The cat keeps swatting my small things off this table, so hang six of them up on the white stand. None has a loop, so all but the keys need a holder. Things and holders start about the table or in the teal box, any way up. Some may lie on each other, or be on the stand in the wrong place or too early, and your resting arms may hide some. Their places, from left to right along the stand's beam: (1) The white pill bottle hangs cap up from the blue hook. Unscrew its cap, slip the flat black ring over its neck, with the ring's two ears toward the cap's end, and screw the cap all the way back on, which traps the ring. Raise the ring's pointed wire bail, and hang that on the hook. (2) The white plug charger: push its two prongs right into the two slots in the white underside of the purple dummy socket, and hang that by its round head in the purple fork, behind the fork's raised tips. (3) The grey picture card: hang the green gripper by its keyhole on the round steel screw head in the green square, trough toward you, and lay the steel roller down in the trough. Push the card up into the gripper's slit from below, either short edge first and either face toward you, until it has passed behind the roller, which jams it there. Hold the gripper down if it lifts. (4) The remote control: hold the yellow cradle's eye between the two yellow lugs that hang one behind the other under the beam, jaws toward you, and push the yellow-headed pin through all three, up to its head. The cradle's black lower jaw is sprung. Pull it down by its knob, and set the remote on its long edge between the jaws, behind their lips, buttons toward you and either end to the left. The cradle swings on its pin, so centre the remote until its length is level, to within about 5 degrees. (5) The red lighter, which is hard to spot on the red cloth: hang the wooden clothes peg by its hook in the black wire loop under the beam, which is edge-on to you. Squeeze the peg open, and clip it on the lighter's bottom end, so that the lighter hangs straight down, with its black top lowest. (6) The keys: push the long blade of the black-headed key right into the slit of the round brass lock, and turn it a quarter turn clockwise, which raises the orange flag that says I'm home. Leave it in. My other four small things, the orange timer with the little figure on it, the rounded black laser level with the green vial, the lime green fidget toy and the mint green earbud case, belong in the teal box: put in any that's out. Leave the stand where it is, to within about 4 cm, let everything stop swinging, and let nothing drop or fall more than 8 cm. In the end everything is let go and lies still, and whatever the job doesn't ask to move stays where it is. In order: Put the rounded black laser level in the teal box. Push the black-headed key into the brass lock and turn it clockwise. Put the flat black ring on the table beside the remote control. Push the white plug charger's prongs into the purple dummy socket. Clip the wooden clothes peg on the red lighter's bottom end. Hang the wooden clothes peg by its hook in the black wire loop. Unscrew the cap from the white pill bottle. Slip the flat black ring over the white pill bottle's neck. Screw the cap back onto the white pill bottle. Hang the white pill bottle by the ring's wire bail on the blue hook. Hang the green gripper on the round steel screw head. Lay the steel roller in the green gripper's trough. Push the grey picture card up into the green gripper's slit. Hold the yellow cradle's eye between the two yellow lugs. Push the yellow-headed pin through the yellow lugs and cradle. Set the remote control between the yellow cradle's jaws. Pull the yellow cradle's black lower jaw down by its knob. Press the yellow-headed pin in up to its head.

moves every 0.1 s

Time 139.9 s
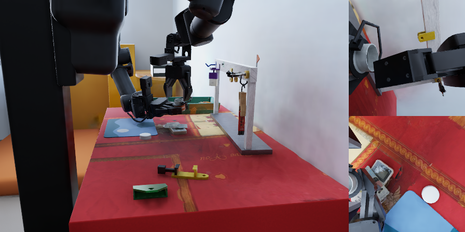C514 R502552517498600504422496562074e521470442 L509559524587495451453519414041e428516608

R482515486499483499500 L500474515
R485510491499489500500 L500478513
R480512490499488500500 L499482517
R475517488499484499500 L499481525
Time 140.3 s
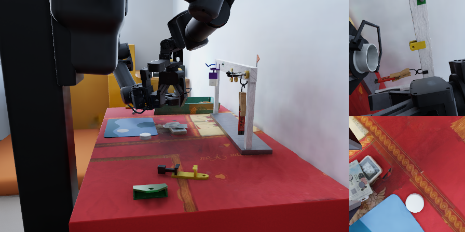C514 R495557513500600503411499545071e520472443 L509551531587495451453519414041e426510616

R477514490499489501500 L500486520
R477512491499490501500 L500499516
R473515489499488500500 L499508520
R468517488499488501500e493519502 L500513524
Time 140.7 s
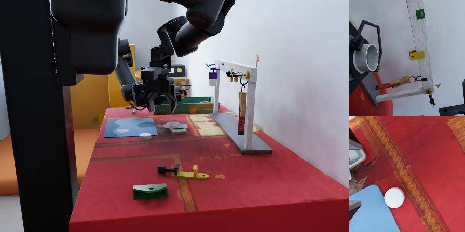C514 R486563508500600502404500530071e519476445 L508551539587495451453519414041e426507620

R480510492500493501500e495513500 L501508514
R483508494500495501494 L501502505
R485508494500494500494 L501499501
R482508494499494500500 L501499501
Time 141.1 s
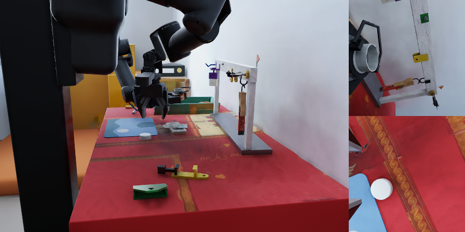C514 R480567506500600501402500521066e518480445 L508552541587495451453519414041e426506620

R485507495499495500500 L501499501
R488506497500496501500
R490504497500497501500 L501499501
R491503497500497500500
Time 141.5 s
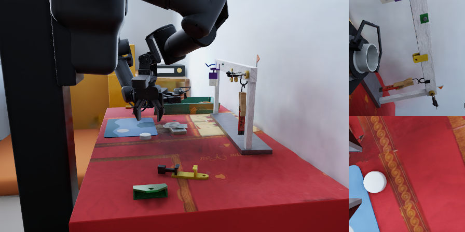C514 R476569504500600501401500516066e517482446 L508552541587495451453519414041e426506620

R492504498
R492504498500498500500
R493503498500498500500
R493503498500498501500
